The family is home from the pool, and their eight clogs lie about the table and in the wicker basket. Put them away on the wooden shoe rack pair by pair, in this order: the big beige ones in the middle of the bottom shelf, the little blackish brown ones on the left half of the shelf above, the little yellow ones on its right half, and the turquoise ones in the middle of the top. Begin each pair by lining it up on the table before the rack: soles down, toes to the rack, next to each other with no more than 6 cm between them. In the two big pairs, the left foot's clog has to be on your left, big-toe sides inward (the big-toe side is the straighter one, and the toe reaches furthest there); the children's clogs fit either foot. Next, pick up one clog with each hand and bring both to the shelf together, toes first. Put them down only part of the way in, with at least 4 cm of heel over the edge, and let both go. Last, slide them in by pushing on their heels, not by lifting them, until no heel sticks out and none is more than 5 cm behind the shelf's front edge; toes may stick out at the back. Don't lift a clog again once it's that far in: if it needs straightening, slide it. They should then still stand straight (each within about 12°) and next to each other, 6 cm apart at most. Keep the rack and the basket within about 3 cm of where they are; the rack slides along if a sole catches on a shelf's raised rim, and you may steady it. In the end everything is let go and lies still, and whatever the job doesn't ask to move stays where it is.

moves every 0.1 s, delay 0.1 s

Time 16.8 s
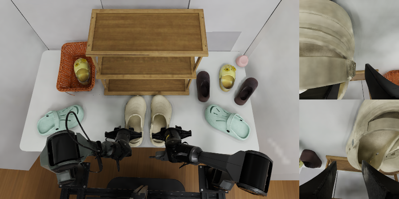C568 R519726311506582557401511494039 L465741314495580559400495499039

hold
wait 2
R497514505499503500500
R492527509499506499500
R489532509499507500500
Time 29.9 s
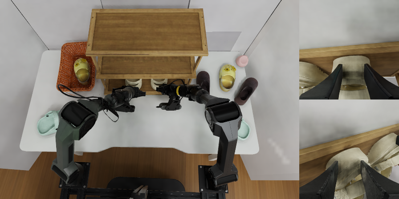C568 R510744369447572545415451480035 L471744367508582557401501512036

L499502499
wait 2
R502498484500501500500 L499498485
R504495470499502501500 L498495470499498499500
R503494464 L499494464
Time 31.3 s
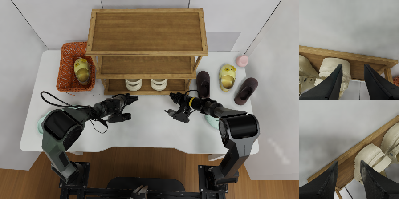C568 R529740353457575550422441521035 L460739352504584554402515484036

R526495495491523510500 L478496493496481491500
R526495495492522510500 L479496493496481491500
R526495497493523510500 L479496493496481491500
R526495498493523510500 L480496493496480491500
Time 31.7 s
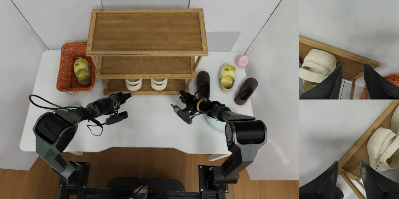C568 R538739352462576552434438542035 L454737351502586552408521467036

R526495499494524510500 L480496493496480491500
R526495499494524510500 L480496493496480491500
R525495500494524510500 L479497492496480491500
R525495500495524511500 L479497492497480491500
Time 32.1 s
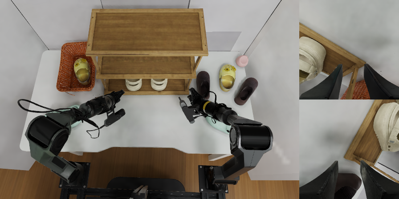C568 R548737351470577557455436563035 L447735349500587549421529447036

R524495500495524511500 L479497491497480491500
R524496501496523511500 L479497492497479491500
R524496502496523511500 L479497492496479491500
R524496502496524510500 L480498492496478491500
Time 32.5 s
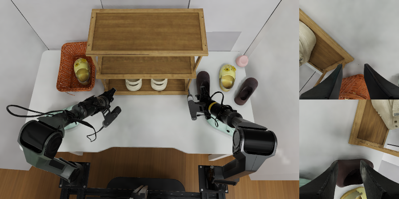C568 R556736352477577560477436573035 L440734347498588547434534433036

R523496502497524510500 L480498492496479491500
R523496502497524510500 L480498492497479491500
R523497502497524511500 L480498492497478491500
R523497503497524511500 L481497493497478491500
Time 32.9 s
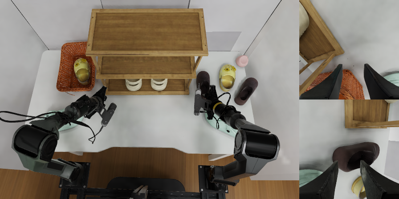C568 R565735352487578562506439579035 L433732344496590544456538418036

R523497504498524511500 L481498493497477491500
R523497506498524510500 L482498493497477491500
R524496508499524510500 L482498494497477490500
R524495509499525510500 L482498495497477490500
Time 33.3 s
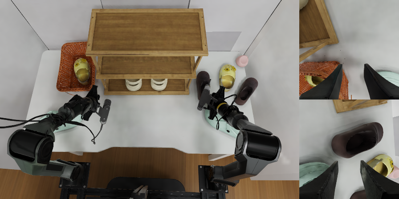C568 R573736352495580560532444576035 L426731343494591541480539410036

R524495510500525510500 L483498495497477489500
R523496510500525509500 L484498495497477489500
R523496510500524509500 L484497496497476489500
R523498509499524509500 L485497497497476489500
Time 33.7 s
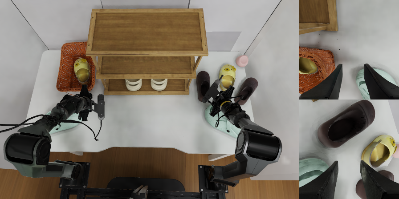C568 R580734353504580560554448566035 L421730342494592538504538408036

R523499508499524510500 L485497498498477489500
R522500508499524510500 L486495500499477489500
R522500508500525510500 L487494502499477488500
R521499508500525509500 L487494502499476488500
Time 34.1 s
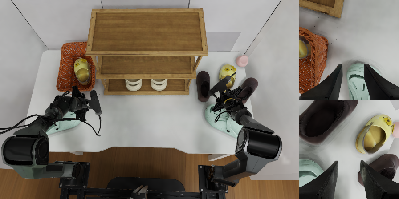C568 R589734355513582555576456548035 L415730340495594533533533412036

R521499508500524509500 L488494503500477488500
R520500508500524509500 L488494503500477488500
R520500508501524509500 L489493504500477488500
R520499508501525509500 L489493504500477488500
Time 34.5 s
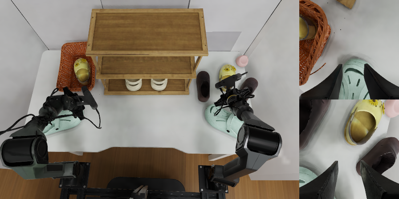C568 R596734356520584550589463526035 L410729340498595532557527422036

R520499507501525509500 L490493504500478487500
R519499507501524509500 L490493504500478487500
R518499507501524509500 L491493504500478487500
R518499507501524509500 L491493504500479487500
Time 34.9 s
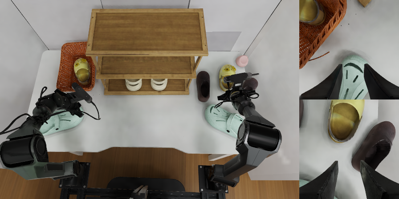C568 R602734357526586543596471500035 L406728340502595531576519438036

R512499506501517507500 L495495504501485490500
R511499505502515506500 L496495505501486491500
R510499506502514506500 L496495505501487491500
R510499507502515506500 L496495504500487491500
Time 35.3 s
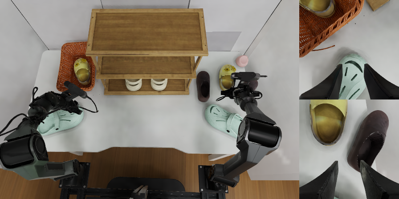C568 R607734357528588539596477482035 L403727340505595532587512451036

R507499506501511504500 L498496504500491493500
R506500505501509504500 L498496505501491494500
R507500505502510504500 L498496505501491493500
R508499506502511504500 L497496505501489492500
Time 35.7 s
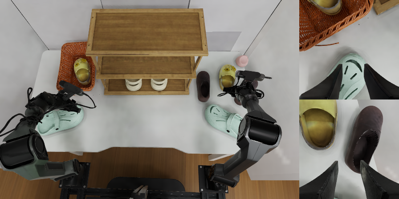C568 R609734358529589536594481472035 L402726340507594532591507458036

R508499506502512504500 L497496505500489492500
R506499506501508503500 L499497505500492494500
R503499505501505502500 L500498504500495496500
R501500505 L501499504500497497500
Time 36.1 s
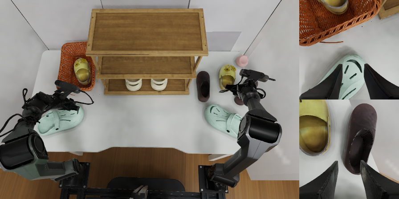C568 R611733358530590533591484461035 L401725340509594533594503467036

R500500505 L502499504500498497500
R500500505 L502499504500498497500
R499500505 L502499504500498498500
R499500504 L501500503
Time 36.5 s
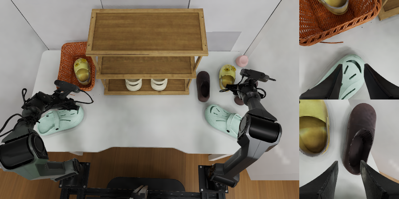C568 R611733358530590533590485460035 L401725340510594534595502468036

R499500503
R499500503
R499499502
hold
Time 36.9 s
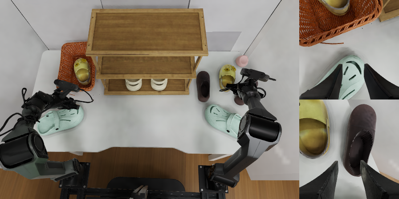C568 R611733359530590533590485460035 L401725341510594534595501469036

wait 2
R503512502
R506525505
R507532507
R508532506
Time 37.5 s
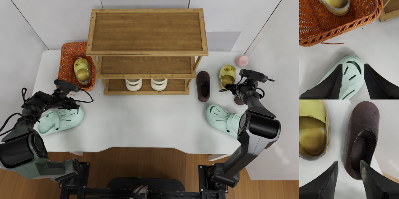C568 R612738360529590532590485459035 L401725341510594534595501469036

R508527505
R507522504
R505514502
R503506501
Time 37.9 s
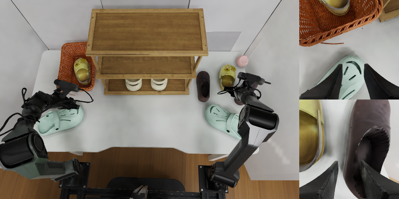C568 R614747361530590533590485459035 L401725341510594534595501469036

R502501500501500500465
R502500500501500500465
R502500500501500500481
R502501499500500500494
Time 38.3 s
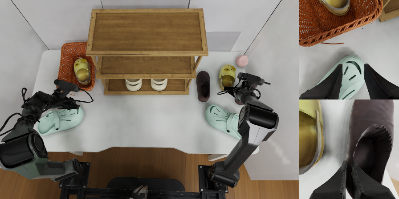C568 R614748362530590533590486459007 L401725341510594534595501469036

R501501499500499500494
R501501499500499500494
R501489498
R500478498
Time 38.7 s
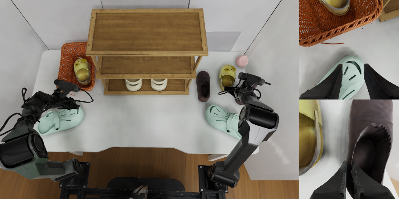C568 R614748362529589534590486459006 L401725341510594534595501469036

R499469498
R498462499
R499471501
R499481502
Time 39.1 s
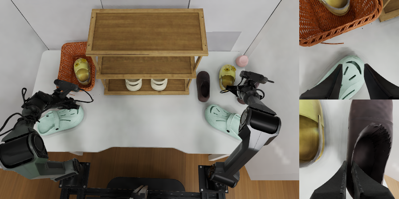C568 R614741361529590533590486460006 L401725341510594534595501469036

R499490502
R499492502
R499492502
R499493503
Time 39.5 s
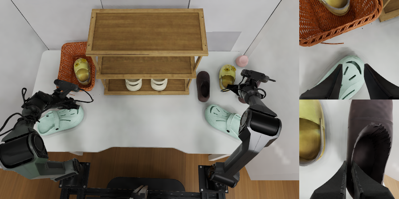C568 R614738360529590533590486459006 L401725341510594534595501469036

R499495503
R499497502
hold
hold
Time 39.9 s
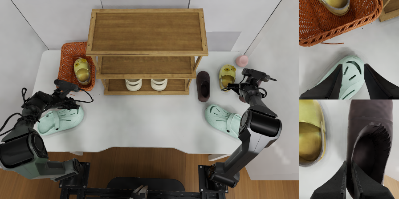C568 R615737361529590533590486459006 L401725341510594534595501469036

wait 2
R486496497500503502495
R471492495501506504495
R462490492501508506495
R459492488501508506495
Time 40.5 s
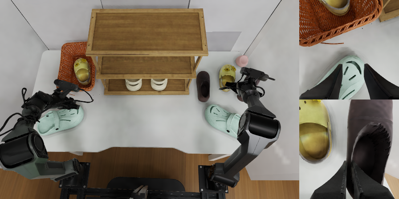C568 R609734361529590534589488456006 L401725341510594534595501469036

R459494485500508506495
R460495484499508506495
R460495483499508506495
R460495482499508506495
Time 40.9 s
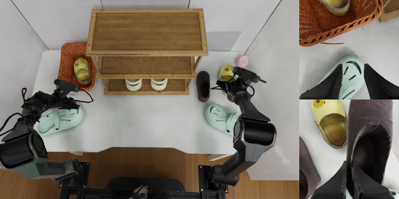C568 R596730359526591534586494449006 L401725341510594534595501469036

R461496482499507506495
R461498481498506505495
R461499479497506505495
R462499478497506504495
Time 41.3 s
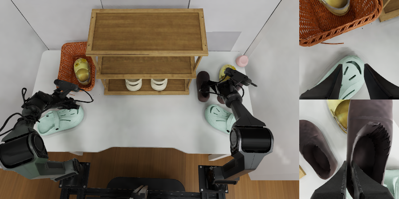C568 R582726355523592533583500444006 L401725341510594534595501469036

R462500477496505504495
R462501477496505503495
R463502477496504503495
R463503476496504502495
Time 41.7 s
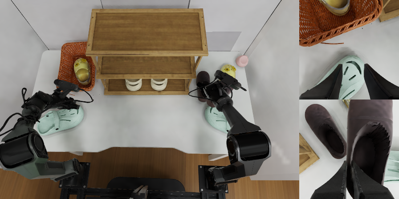C568 R567724349520593531580502441006 L401725341510594534595501469036

R463504475495503502495
R464505475495503501495
R465505475494502501495
R465505477494502500495
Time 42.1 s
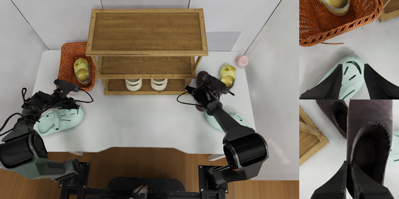C568 R555724344518594528580503440005 L401725341510594534595501469036

R465504479495502500495
R463504481496500500495
R462506483495499499495
R464507483495499498495
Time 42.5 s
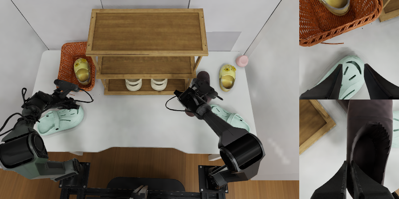C568 R540723337516596525581502441005 L401725341510594534595501469036

R463508484495498498495
R463508485496497497495
R464508487496496497495
R463509488497495497495
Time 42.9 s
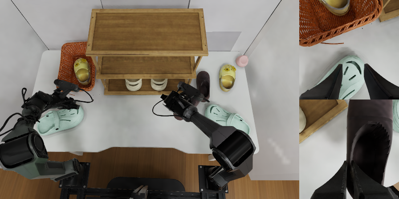C568 R526724333515596523584500445005 L401725341510594534595501469036

R463510488497494497495
R464510489498493497495
R463510489498493497495
R463510489498492496495
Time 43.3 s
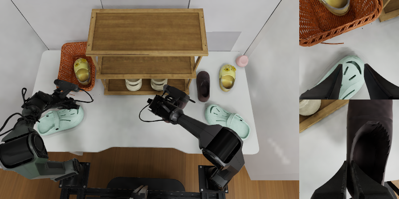C568 R513725330514596524588499453005 L401725341510594534595501469036

R464511489498492496495
R464511489499492496495
R464511489500492497495
R465511489500491497495
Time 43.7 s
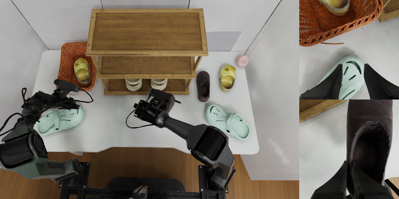C568 R499727327512596525593498463005 L401725341510594534595501469036

R464511491501490497495
R464511493501490496495
R465511494502489496495
R465511497503488496495
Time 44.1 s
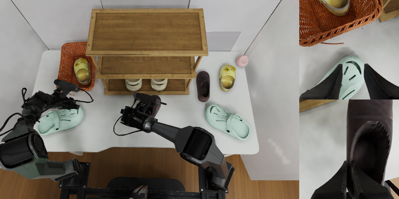C568 R485729324508596527596500473005 L401725341510594534595501469036

R464511499504488497495
R464511501504488497495
R464511504505487497495
R464512506506487498495
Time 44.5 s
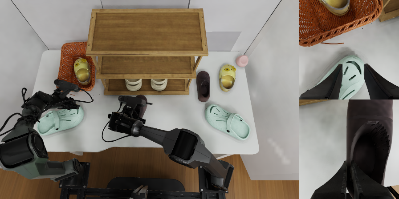C568 R471731323503595532599501486005 L401725341510594534595501469036

R464512507507487498495
R464515508507487498495
R465517508508487499495
R469517508507488499495
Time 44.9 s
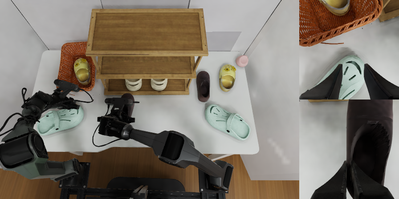C568 R458735324498593538600502501005 L401725341510594534595501469036

R477515507506491499495
R486517506504494499495
R494519505503497499495
R498519505
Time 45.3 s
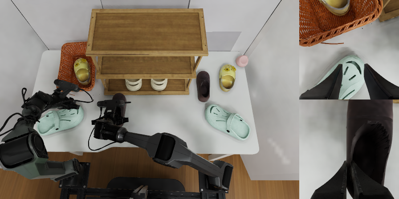C568 R451739325495591541600501510005 L401725341510594534595501469036

R499518504
R501514503
R502514502
R502515502
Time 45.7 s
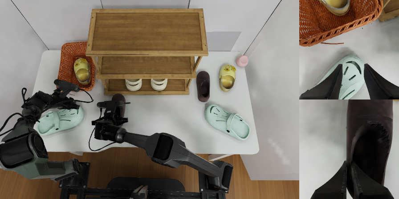C568 R450742326494590542599502510005 L401725341510594534595501469036

R503517502
R504518502
R504517501
R504513501
